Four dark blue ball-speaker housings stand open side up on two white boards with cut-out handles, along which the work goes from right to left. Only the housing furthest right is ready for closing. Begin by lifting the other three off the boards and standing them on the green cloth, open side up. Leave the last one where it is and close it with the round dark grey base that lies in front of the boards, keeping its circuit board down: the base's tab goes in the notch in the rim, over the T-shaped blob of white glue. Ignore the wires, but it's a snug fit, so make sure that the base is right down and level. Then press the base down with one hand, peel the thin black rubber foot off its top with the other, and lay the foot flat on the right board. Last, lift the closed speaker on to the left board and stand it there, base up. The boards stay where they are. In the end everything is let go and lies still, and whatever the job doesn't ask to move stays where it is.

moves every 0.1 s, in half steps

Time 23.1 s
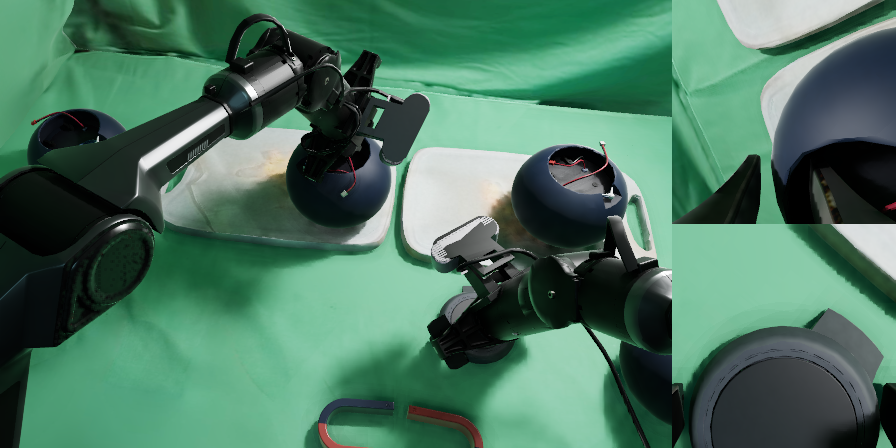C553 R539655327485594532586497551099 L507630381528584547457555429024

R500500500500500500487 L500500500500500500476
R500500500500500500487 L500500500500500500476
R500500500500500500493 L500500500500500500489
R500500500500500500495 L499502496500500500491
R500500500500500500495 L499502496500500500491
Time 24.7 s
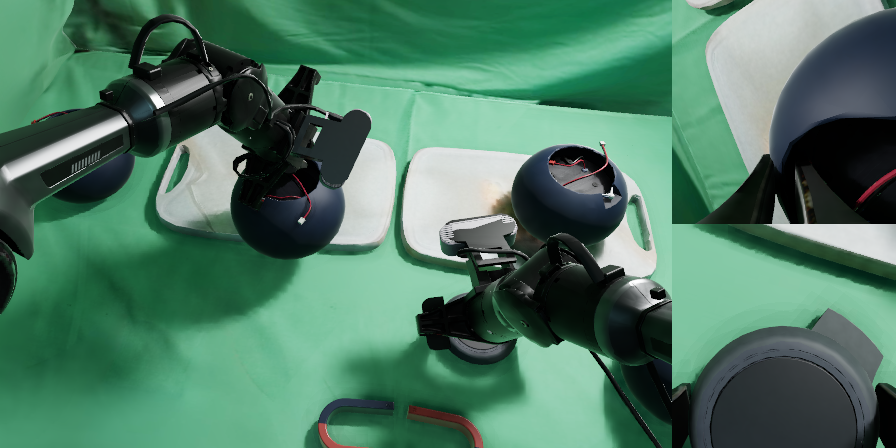C553 R540653326500594535599496511091 L488625365524586545460551424010

R501490506502534500500 L431476460510490496491
R503494504502534498500 L431478460510488496491
R503494504500532498500 L431480460510488496491
R505494503500532498500 L431482460510488498491
R505494505500532498500 L431484460510488498491
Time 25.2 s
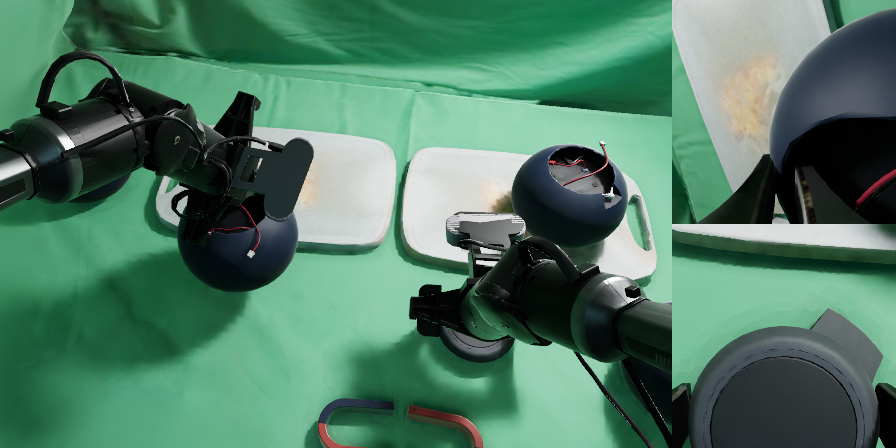C553 R540652326508594534599496488091 L473625354521585548467552422010

R505496503500534498500 L431486460508488499491
R505496503501534496500 L429490461508486499491
R505494503501534496500 L429492461508486499491
R505494503501532496500 L431492462508486499491
R505494503500534498500 L445506470508488499491
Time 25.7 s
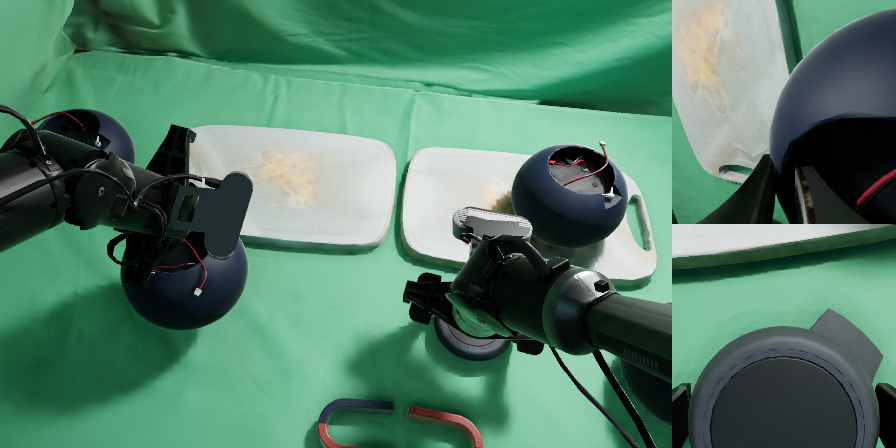C553 R539652327515593532594496466091 L459626344516585550475553419010

R506494501500532498500 L458518480508490499491
R506494501499530496500 L470522489508492499491
R504496501499524496500 L479514495508496499491
R504494501501524496500 L488508504510498498491
R504494499502526498500 L495506509510500498491
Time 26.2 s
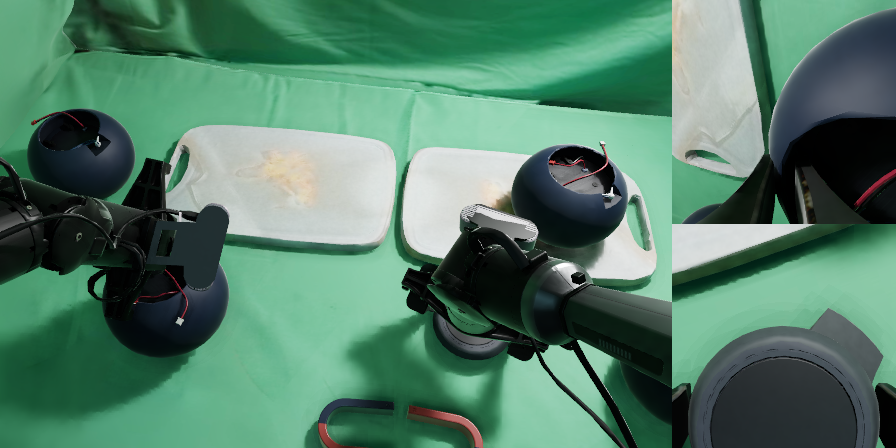C553 R539652327521593529587496450091 L453633340514585551478553418010

R506494501502526498500 L500506510508500499491
R506494501499524496500 L500506510506500501491
R506494501499530496500 L500502510
R506494499499540496500 L499498508
R504500497500546498500 L499496508
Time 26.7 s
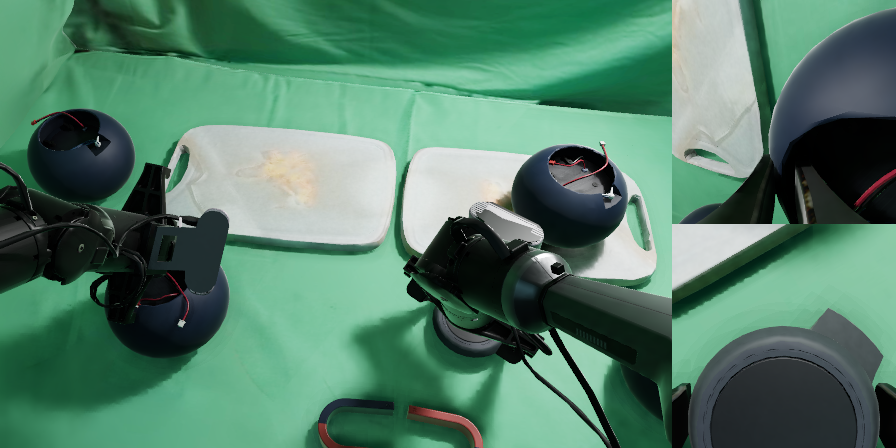C553 R540652328527593524575495434091 L453634340514584553479554419010

R505504495500550498500 L499496508
R505508495500546498500 L499496506
R505510495498540498500 L499496508
R503506495498526498500 L501496506
R503500495499516496500 L501496506
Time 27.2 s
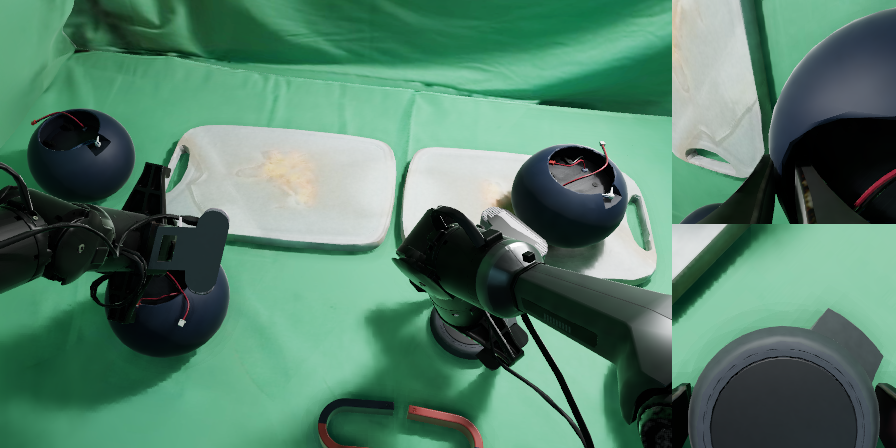C553 R540655328532593517556496417091 L453634341514583553479555419010

R505498495499508496500 L501498506
R506498497499504496500
R506498497
R506498497
R504498497
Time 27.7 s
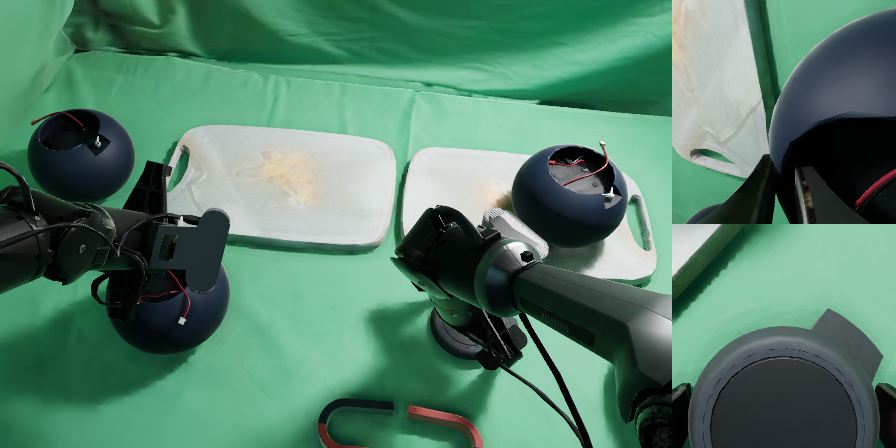C553 R540655327533593516554495416091 L453634341514583554478556420010

R504498497
hold
hold
hold
hold
hold
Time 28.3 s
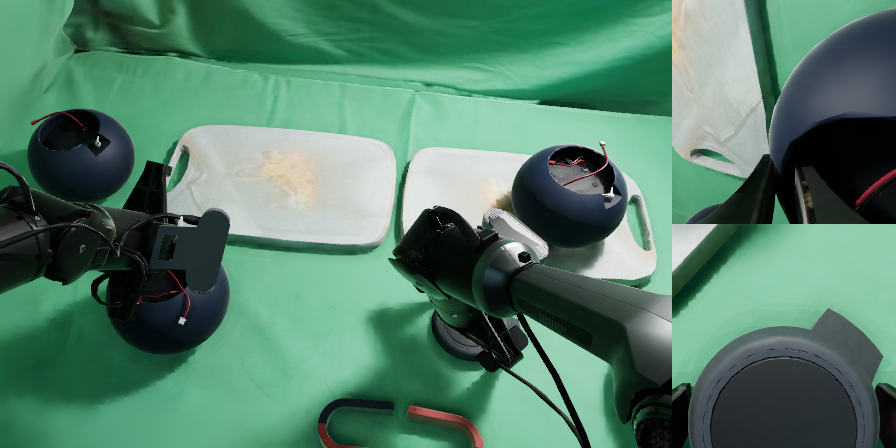C553 R540654327534593515554494416091 L453634341514583554478556420010

R500500502500500500514 L500500498500500498516
R500500502500500500509 L500498500500500498516
R500500502500500500506 L500500498500500500512
L500500498
hold
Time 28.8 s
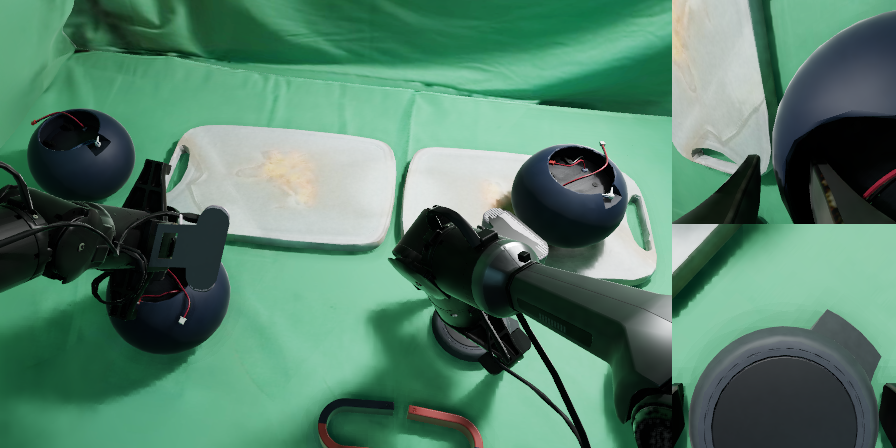C553 R540654327534593515554494416099 L453634341514583554479556420024

hold
hold
R500480500 L496486488
R500462500 L495468481
R500458500500492502500 L494446477
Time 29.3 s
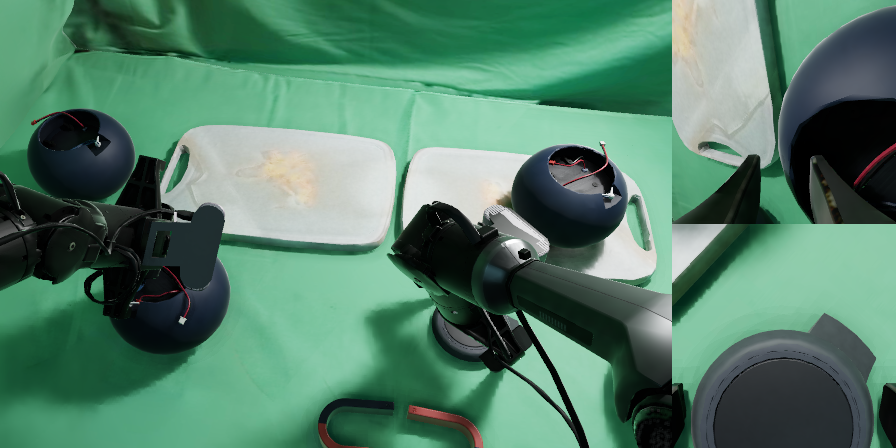C553 R541652327535592515554493416099 L452630340514582555479557421024

R498460498503482504500 L496430476
R498466498503476504500 L500424478
R497478496503470504500 L531440493492498489500
R498486500505466503500 L558458507487496480500
R496488503505464503500 L569472513484494476500
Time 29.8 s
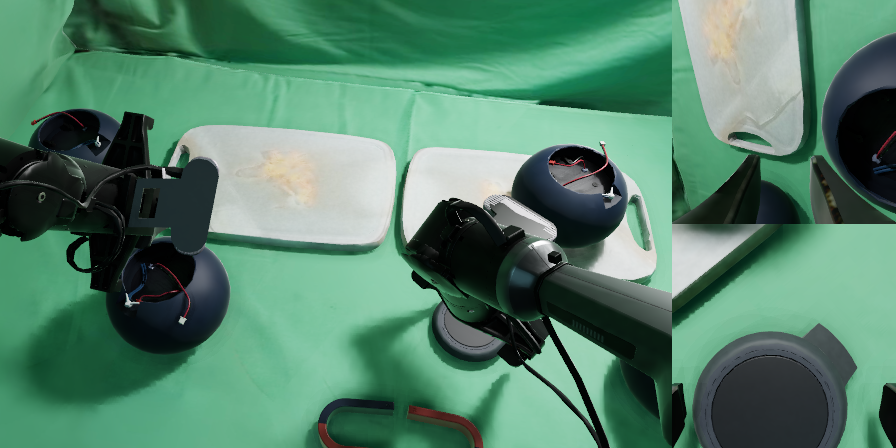C553 R541648326532593520567493426099 L456615340517582555484557420024

R496488503505464505500 L578490520482490475500
R496488503505464505500 L583502523481490473500
R496488503507464505500 L585506525481488473500
R501488504507462503500 L587506526481490471500
R501488506507462503500 L589506526481488471500
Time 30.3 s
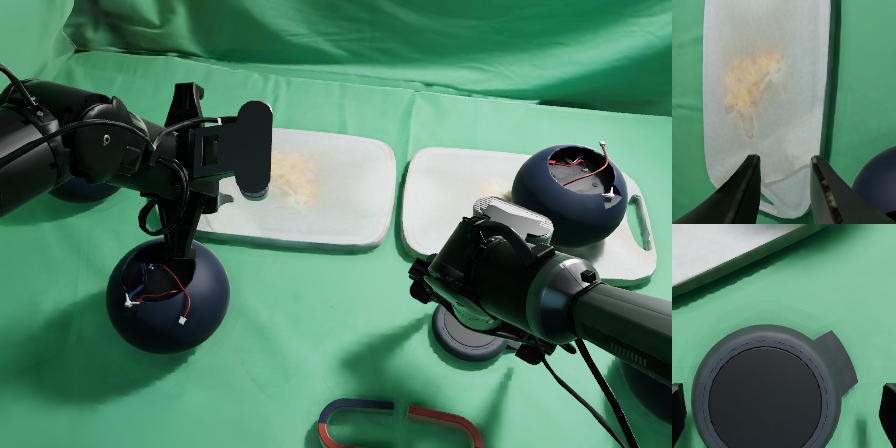C553 R541647325525593528583494445099 L472614347529582549501551414024

R501488506507464505500 L583506523481490473500
R501486506507460505500 L570506519484492476500
R499484504507456505500 L559506515487494482500
R499486504507466505500 L541506505490496487500
R497486505507464505500 L526508500493498493500
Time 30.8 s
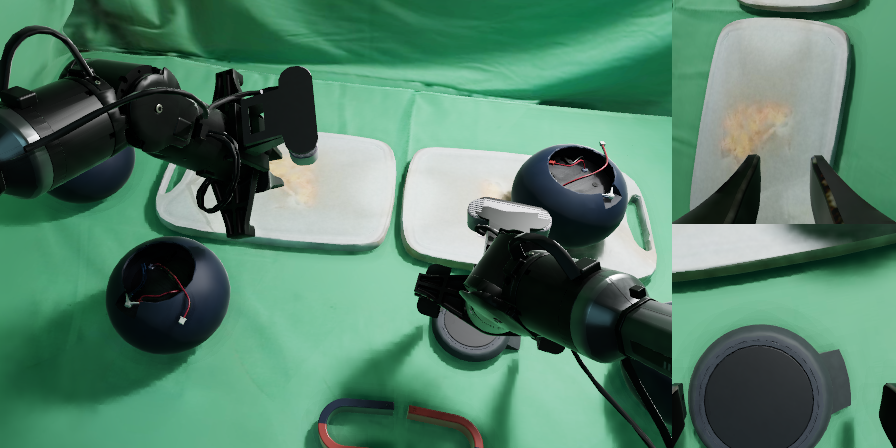C553 R542646325516592535595496468099 L483614351537581545512544411024

R498486502507460505500 L515508495493500497500
R498486500507452505500 L512506496
R496484501507448507500 L510506496
R496484501507448507500 L509508494
R496482501507448507500 L507506495
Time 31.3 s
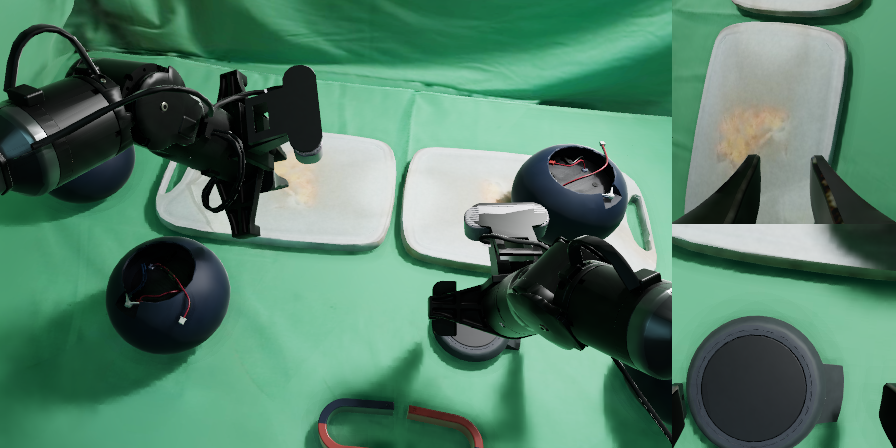C553 R543644324502592539600497501099 L484614351537582544512543410024

R496482501507448507500 L506504497
R496482503509448507500
R494482503509450507500
R496480503511450506500
R499478504511450506500
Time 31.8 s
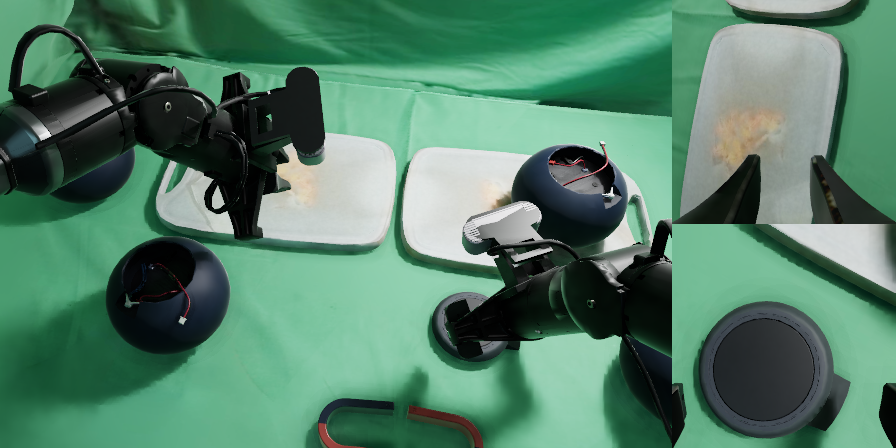C553 R543643323484592536593501538099 L485615351538582543512542410024

R501478506511452506500
R501480504511452504500
R502482500509452505500
R502480498509450505500
R502478502509450505500
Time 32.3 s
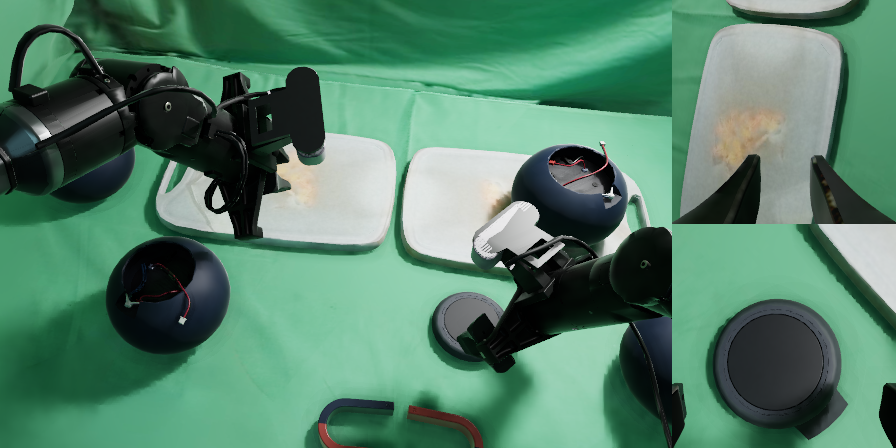C553 R543641322469590531573502568099 L485615351538582543512542410024

R501478504509452505500
R500482502509452503500
R502488500507456503500
R502492500505462503500
R500494502503478504500
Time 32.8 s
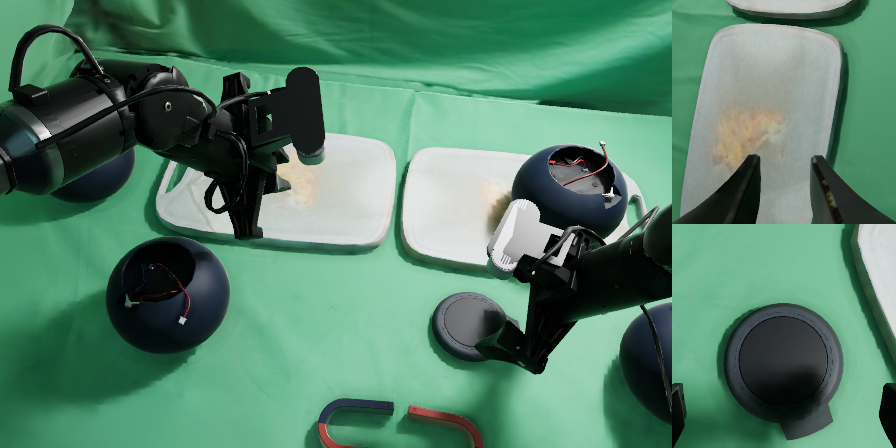C553 R544639322459588523547499588099 L485615351538582543512542410024

R498494502503490504500
R499496504
R501496506
R501496506
R501496506
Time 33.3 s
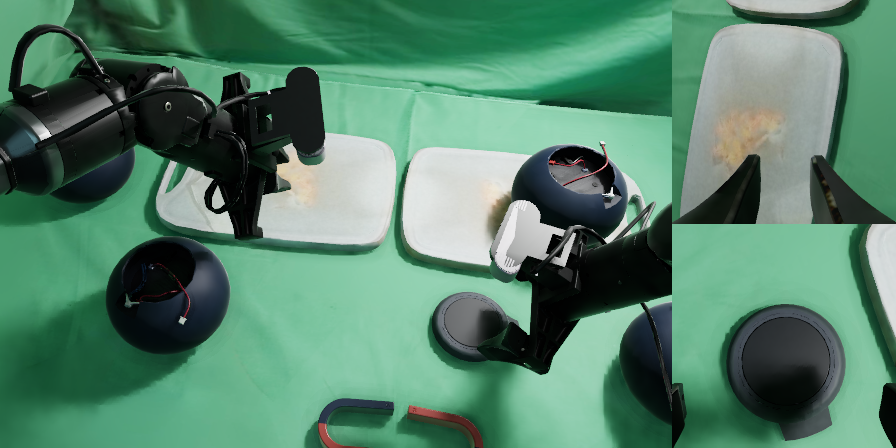C553 R544638322457588522544499590099 L485615351538582543512542410024

R501496504
hold
hold
hold
hold
R487510508
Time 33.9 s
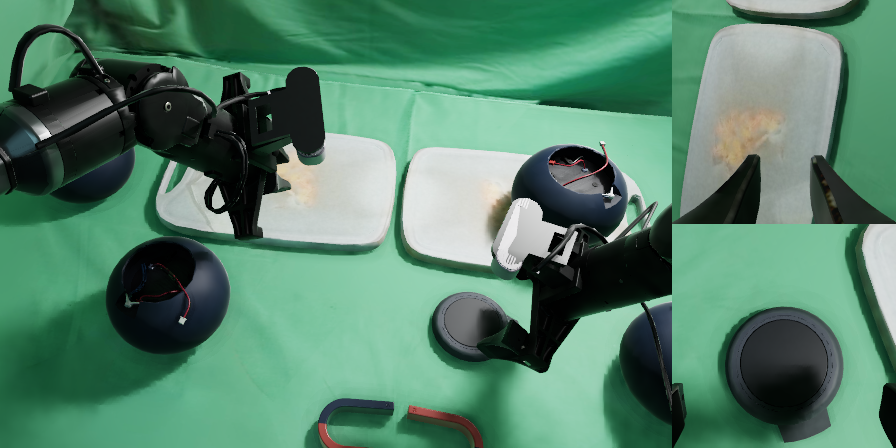C553 R544638322457587522545499589099 L485615351538582543512542410024

R476522514
R465538522500502500500
R461544522
R469536519
R480532513
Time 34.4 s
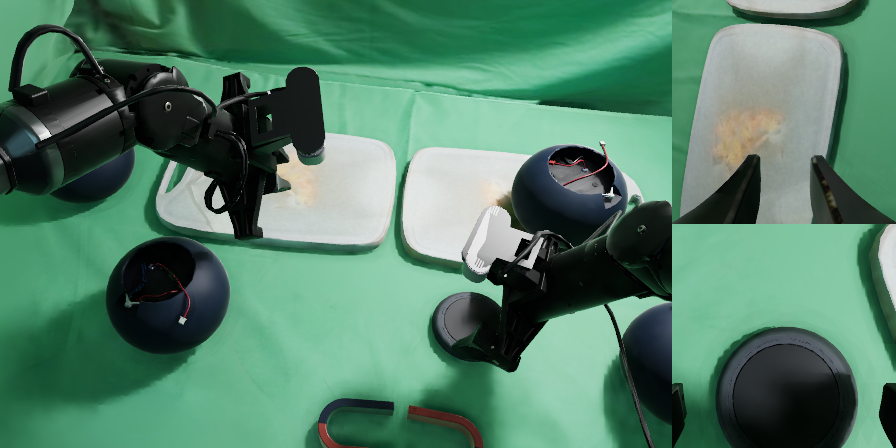C553 R538645325456587521546502589099 L485615351538582543512542410024

R489530510
R495522507
R496522503
R496524499
R497526496
